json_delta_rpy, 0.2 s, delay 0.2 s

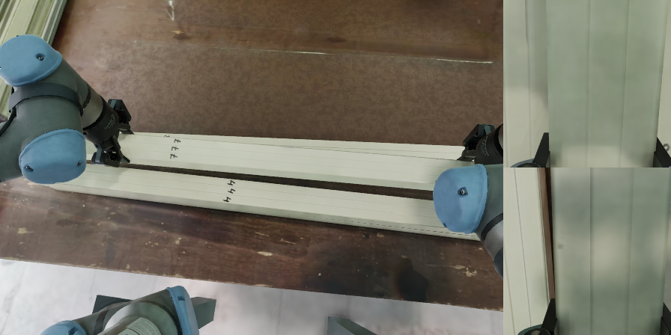R 406 -362 133, 0 0 -100, -100 -2 0, 54. L 397 339 134, 0 0 -100, 100 2 0, 54. Camera 164 -21 783, 31 11 -94, 13 -99 -8

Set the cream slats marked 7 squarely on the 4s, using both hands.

{"right": {"position": {"x": -10.9, "y": -1.5, "z": 0.1}, "rotation": {"roll": 0.0, "pitch": 0.0, "yaw": -0.1}, "grip": 0.16}, "left": {"position": {"x": -8.7, "y": -0.9, "z": 0.1}, "grip": 0.15}}
